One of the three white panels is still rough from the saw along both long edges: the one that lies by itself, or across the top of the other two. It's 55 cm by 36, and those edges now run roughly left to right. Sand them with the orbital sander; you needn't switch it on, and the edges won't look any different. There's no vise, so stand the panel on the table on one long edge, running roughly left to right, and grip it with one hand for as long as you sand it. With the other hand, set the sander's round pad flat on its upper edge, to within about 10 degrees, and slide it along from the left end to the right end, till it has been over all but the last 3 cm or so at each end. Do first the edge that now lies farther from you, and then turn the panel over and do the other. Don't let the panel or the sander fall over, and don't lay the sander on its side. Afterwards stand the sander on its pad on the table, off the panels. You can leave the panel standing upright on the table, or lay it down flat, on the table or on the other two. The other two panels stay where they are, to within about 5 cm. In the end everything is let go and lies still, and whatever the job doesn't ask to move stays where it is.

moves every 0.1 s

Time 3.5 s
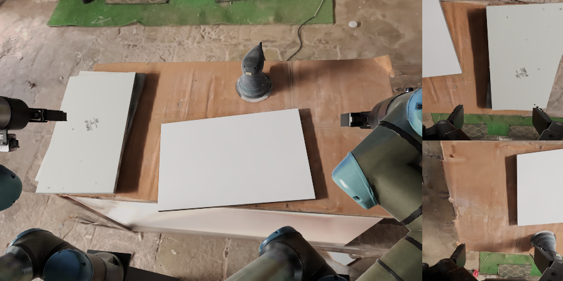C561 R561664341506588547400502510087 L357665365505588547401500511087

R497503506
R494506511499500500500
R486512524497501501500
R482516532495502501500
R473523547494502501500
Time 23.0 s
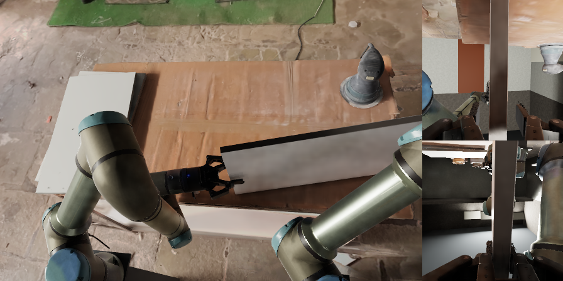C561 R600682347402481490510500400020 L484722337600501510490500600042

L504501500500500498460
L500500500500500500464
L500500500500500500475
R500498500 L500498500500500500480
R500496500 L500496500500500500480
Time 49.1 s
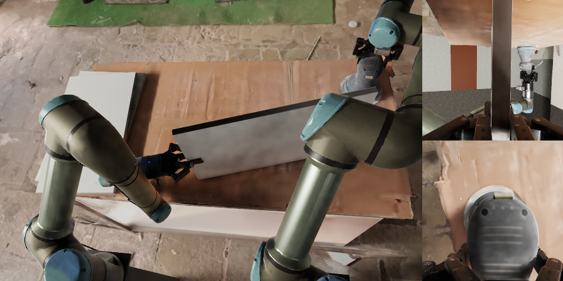C561 R601737437499600500405499530083 L451722353599500515485500599019

R500489499499500500508
R500475497499501501500
R500465495498501501500
R497461481494504506500
R496463469490506511500
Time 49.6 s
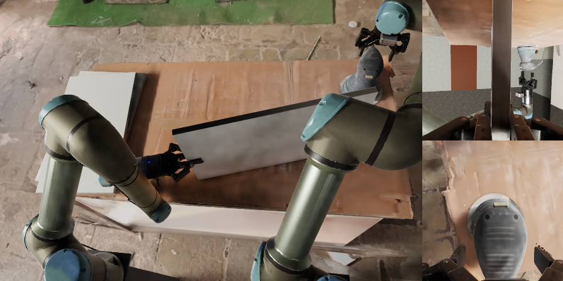C561 R601725433495600495406496533087 L451722353599500515485500599019

R493472449483511519500
R491480438479514524500
R486491427474518528500
R483494426473520530500
R480498428472522531500
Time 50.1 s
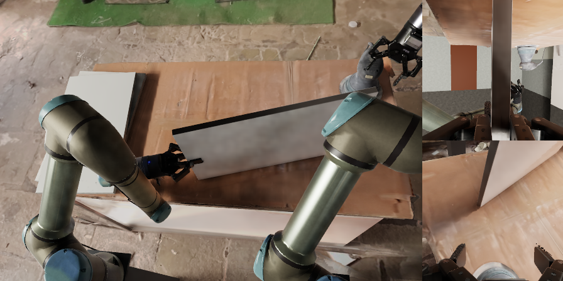C561 R595717404451582469423477560087 L451722353599500515485500599019

R479499432471523532500
R480502440470524533478
R482504447469525534478
R486508458470525532480
R488509464470524531500
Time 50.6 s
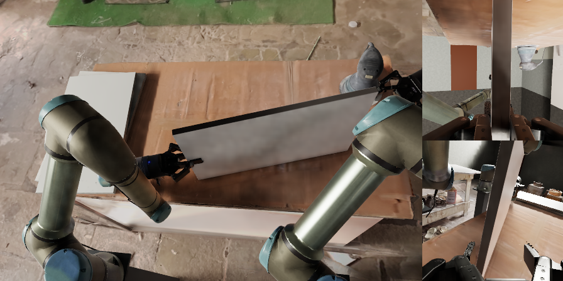C561 R586718379408528471466484593065 L451722353599500515485500599019

R485509475476519525500
R481508481481515520500
R472507487489509511500
R467505489494505506500
R466503493
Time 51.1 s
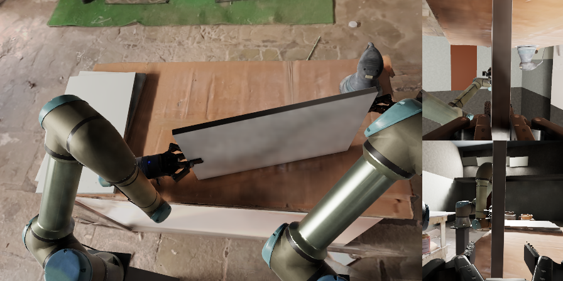C561 R575721371401500486486500599066 L451722353599500515485500599019

R468503495
R477501496500500500460
R483501496500500500460
R492500498500500500460
R496500499500500500460
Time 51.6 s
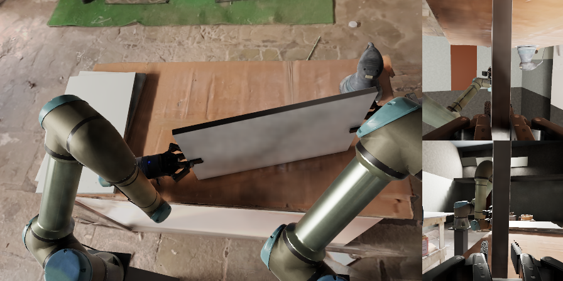C561 R567722370401500486486500599028 L451722353599500515485500599019

R499499500500500501467
R499499500500500501476
R499500500500500500480
R499500500499500500480
R499500500499500500480
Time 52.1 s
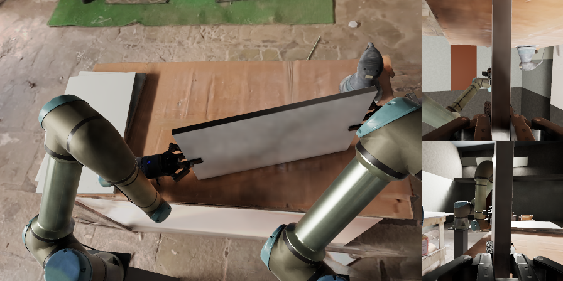C561 R567722370401500486486500599020 L451722353599500515485500599019

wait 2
R499498500 L500499500500499500490
R499496500501500501490 L500497500501499501490
R499494500508500502490 L500495500508499502490
R500492500514499502490 L500492501514500502490
R500491499525499504490 L500490501526500503490
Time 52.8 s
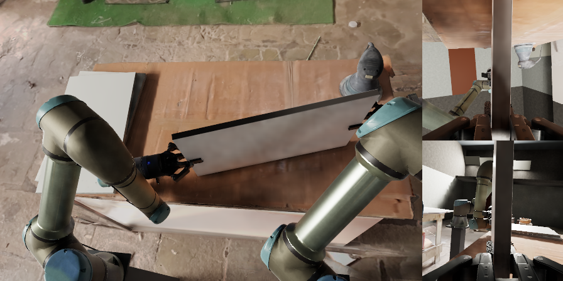C561 R567720370401500486486488598020 L451721353599501516484488598019

R500491499532500505490 L500490500532500504490
R499493499541500507490 L500491500542500506490
R500494500545500507490 L501493500546500507490
R500495500547500508490 L501494500549500507490
R499495499548500508490 L500494500549500507490
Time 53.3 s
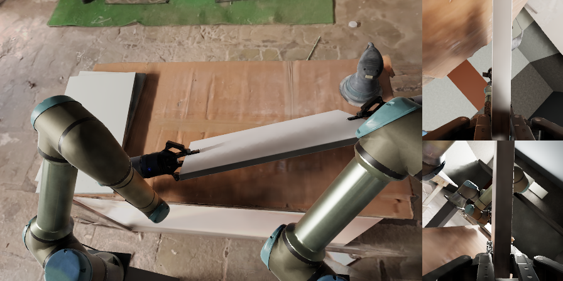C561 R567718370401500485490428569020 L451719353599500516489428569020

R499495499548500508490 L500494500549500507490
R499495499548500508490 L500494500549500507490
R500497499548499508490 L501495500548500507490
R500497499548499508490 L501496500548500507490
R500498500548499507490 L501496500549500507490
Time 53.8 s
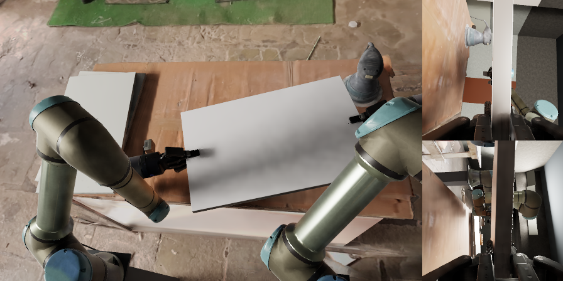C561 R567717370401500485501400498020 L451718353599499515500400500020

R499499500547500508490 L500497500549500507490
R499499500548500508490 L500497500549500507490
R499499500548500508490 L500498499549500507490
R499500500548500508490 L500499499549500508490
R500501500547500507490 L500500499549500508490
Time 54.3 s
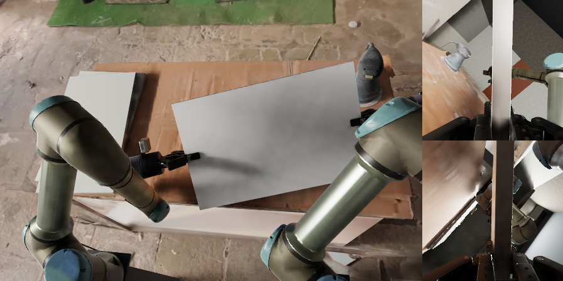C561 R567717370401500485511430429020 L451718353599499515510430430020

R500502500547499507490 L500501499548500507490
R500502499547499507490 L501500499548500507490
R500501499541499507490 L500501499541500506490
R500502499535500506490 L500500499536500505490
R500501500524500504490 L500500500524500503490
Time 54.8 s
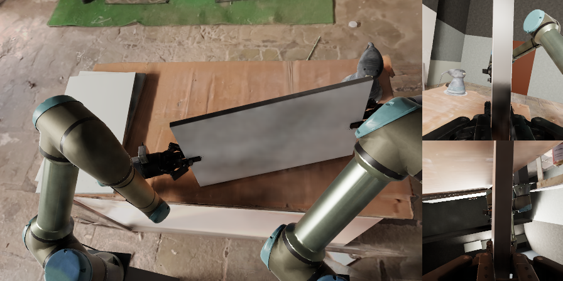C561 R567718370401501485515489402020 L451719353599499515514489402020

R500501500517500503490 L500499500518500502490
R500500500508500501490 L500499500508500501490
R500500500503500501490 L500499500504500500490
hold
hold
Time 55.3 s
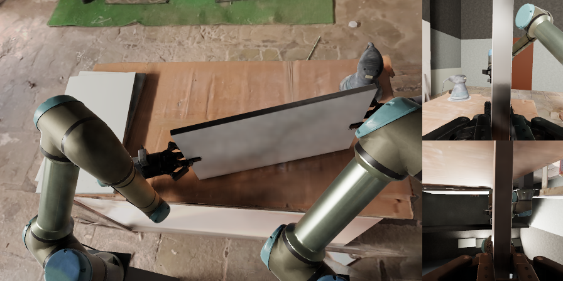C561 R567719370401501485515500401020 L451720353599499515515500401019

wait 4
R500501500 L501500500
R500502500 L501501500
R500503500 L500502500
R500504500 L500503500
R500504500 L500505500
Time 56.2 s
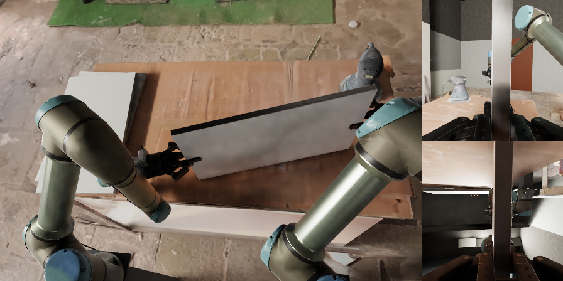C561 R567719370401501485515500401020 L451720353599498514514501401019

R500500500 L500500500
R500500500 L500500500500500500490
hold
hold
hold
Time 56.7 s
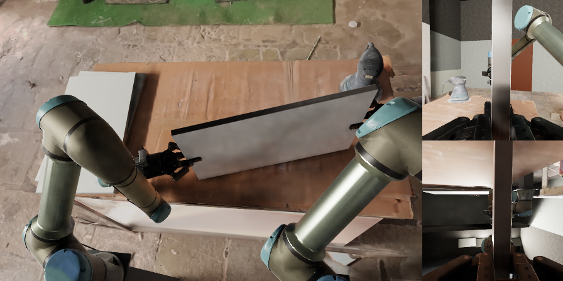C561 R567719370401501485515500401020 L451720353599498514514501401019

hold
R500500500500500500540
R500500500500500500540
R500500500500500500540
R500501500500500500540
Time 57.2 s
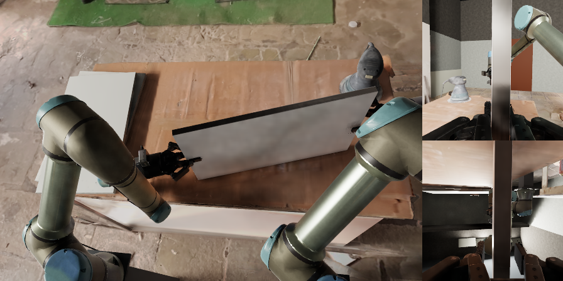C561 R567719370401501485515500401048 L451720353599498514514501401019

R506500501500500500540
R512499502500500500533
R525496505499500499520
R533495506498500497508
R536493510490498490500
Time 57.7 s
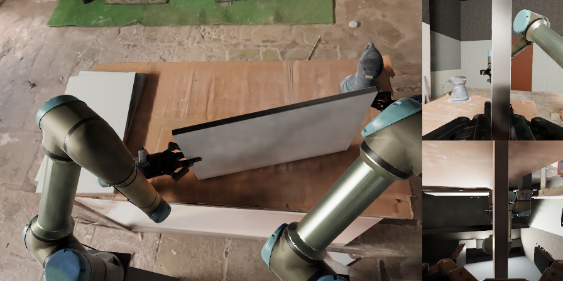C561 R576718372401503484516497401087 L451720353599498514514501401019

R533492511484497483500
R523490516474497473500 L500501500
R515491519469497466500
R510490525465501459500
R511492528465505457500
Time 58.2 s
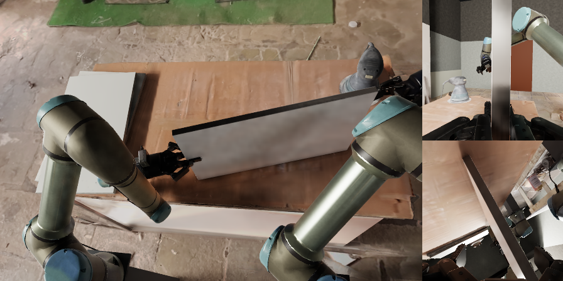C561 R585714380412539472504449414087 L451720353599498514514501401019

R514494535469513455500
R516496540472517454500
R519498547477524454500
R519500551481528455500
R519504556487534458500
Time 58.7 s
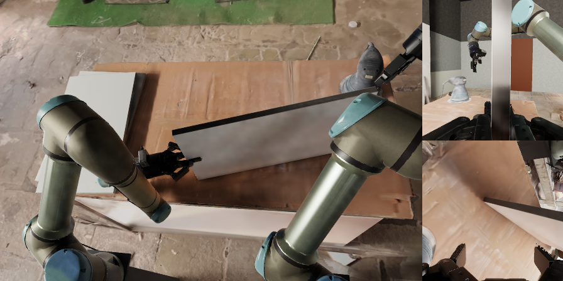C561 R593713401446579472437440451087 L451720353599498514514501401019

R518505560492537459500
R516507562498542462500
R514508564502544464500
R511509558506542470500
R509508552507537475500
